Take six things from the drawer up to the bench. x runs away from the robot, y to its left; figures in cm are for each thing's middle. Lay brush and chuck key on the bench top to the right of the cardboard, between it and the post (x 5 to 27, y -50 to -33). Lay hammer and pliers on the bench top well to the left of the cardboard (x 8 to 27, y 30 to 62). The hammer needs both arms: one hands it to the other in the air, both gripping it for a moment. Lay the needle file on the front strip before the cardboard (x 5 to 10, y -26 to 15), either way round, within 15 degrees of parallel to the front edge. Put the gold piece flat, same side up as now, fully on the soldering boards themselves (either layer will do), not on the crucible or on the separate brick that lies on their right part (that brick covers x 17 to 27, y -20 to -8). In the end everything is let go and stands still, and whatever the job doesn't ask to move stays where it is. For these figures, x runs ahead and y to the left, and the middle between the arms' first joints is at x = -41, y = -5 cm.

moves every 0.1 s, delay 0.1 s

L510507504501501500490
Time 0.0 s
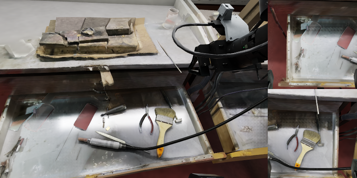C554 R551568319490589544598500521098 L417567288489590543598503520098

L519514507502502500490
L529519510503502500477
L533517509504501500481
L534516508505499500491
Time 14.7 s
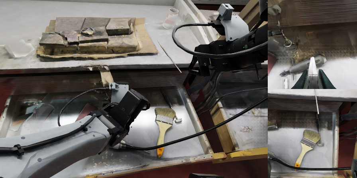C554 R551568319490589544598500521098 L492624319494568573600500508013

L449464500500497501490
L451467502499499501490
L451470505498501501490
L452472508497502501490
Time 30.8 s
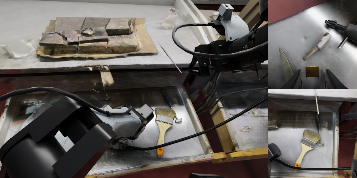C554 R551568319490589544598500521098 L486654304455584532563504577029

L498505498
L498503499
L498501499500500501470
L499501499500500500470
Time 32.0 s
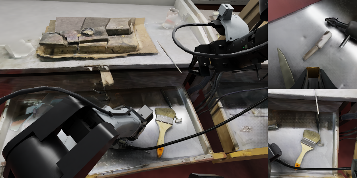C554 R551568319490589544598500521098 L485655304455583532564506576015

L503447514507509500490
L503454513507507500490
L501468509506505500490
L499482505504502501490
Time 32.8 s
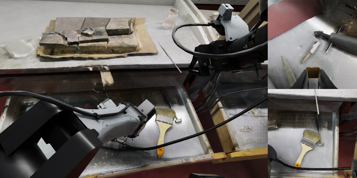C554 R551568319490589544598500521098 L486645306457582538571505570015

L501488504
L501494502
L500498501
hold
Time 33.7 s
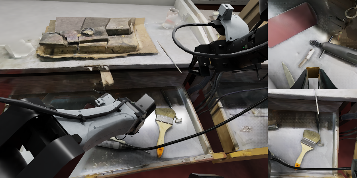C554 R551568319490589544598500521098 L485636309460580543573500569015

L474443519504514504490
L472445520503516505490
L473449523502517506490
L475452526501518506490
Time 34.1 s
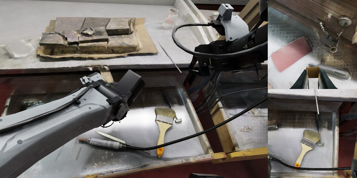C554 R551568319490589544598500521098 L476615316464576554579495561015

L479453534501519505490
L484449541502521502490
L486449547503522501490
L488451550503522500490
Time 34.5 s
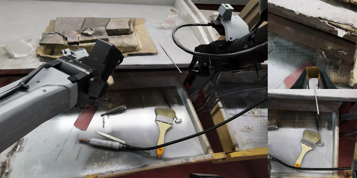C554 R551568319490589544598500521098 L464600327466573560587499550015

L489457554503523500490
L490464557502524501490
L494482554499523501490
L498493549497522501490
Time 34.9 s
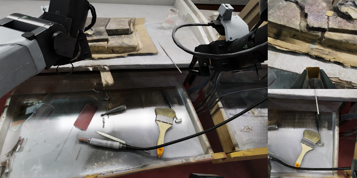C554 R551568319490589544598500521098 L454582343475568569593497536015

L501497545497520500490
L505500533498516499490
L503503535498516499490
L501505538497516499490
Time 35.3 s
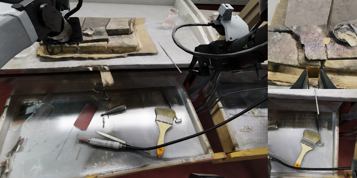C554 R551568319490589544598500521098 L450578355482568571597501524015

L497507543498516499490
L499511535498514498490
L503516528498513498490
L506518523498513498490
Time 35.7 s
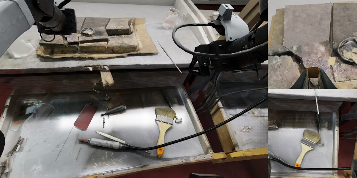C554 R551568319490589544598500521098 L445578365487569571599503515015

L506519520497511499490
L505520518497510499490
L506519517498509498490
L506517515498508498490
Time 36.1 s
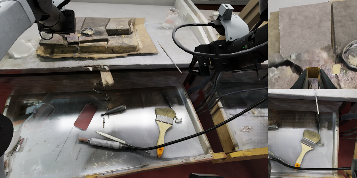C554 R551568319490589544598500521098 L443581369491571570600505508015

L506515515498507498490
L506515514498507497490
L506516515499507497490
L506516513499506497490
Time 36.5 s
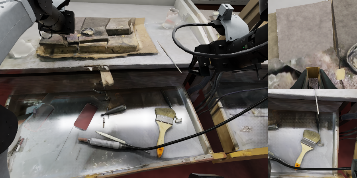C554 R551568319490589544598500521098 L443583371492572569600506505015

L507514511499506497490
L508512510499505497490
L509510510500504497490
L508510510500504496490
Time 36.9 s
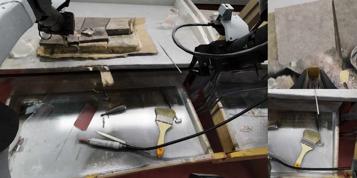C554 R551568319490589544598500521098 L442584372493572569600506503015

L508511509499504496490
L508511509499504496490
L507511507499503497490
L505507504
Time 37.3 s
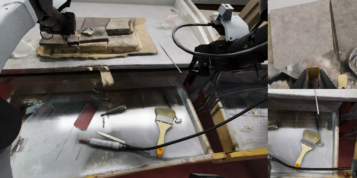C554 R551568319490589544598500521098 L443586373496573569600505501015

L503501502
L502497501
L501497501
L500497501
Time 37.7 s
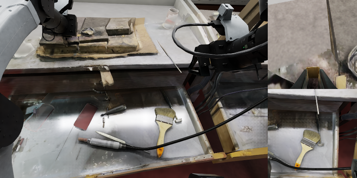C554 R551568319490589544598500521098 L444588374498573568600503500015

hold
hold
hold
hold
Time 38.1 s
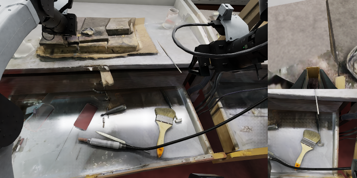C554 R551568319490589544598500521098 L444587374498573569600503500015

R499513500501502500500 L500501500500500500514
R499526501502504500500 L500500500500500500514
R499537499502507501500 L499492499501501501511
R498539497503509501500 L499485497
R498541496504510501500 L498478496501502502500
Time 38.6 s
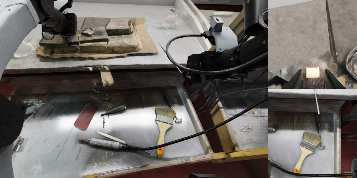C554 R551578321490588547598501519098 L444586374498572569600503499027

R500529495502509501500 L498484496
R501529495502510500500 L498490487500506501500
R500532499504510500500 L497495475499511501500
R500540498503511500500 L496492464499515501500
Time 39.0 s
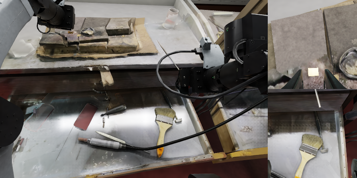C554 R550589321493586551599500513098 L444581373499571570600505496027

R502530497501509500500 L498479468502513501500
R502530497502510500495 L502476466505514500500
R501532500505510500495 L505485463504516499500
R501540498504511500500 L504498456501518499500
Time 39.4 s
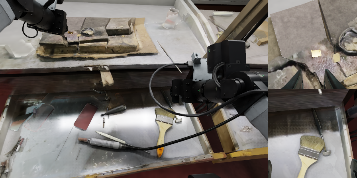C554 R549601321496584554600500506095 L442579365507571570599505484027

R502530497502510500500 L503499466500515499500
R503530497502510500500 L504500465501515499508
R502532500504510500500 L506501462501517499508
R502541498503511499500 L505503456501519499500
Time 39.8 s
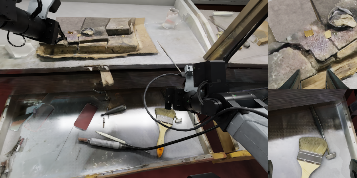C554 R548612322500582557600500499094 L441581356518571568596504471033

R503531497501510499500 L505497465503515499500
R504533497501511499500 L507499465503516499506
R503536499503511499500 L508503462502518499506
R502546497502511499500 L506506456501519499500
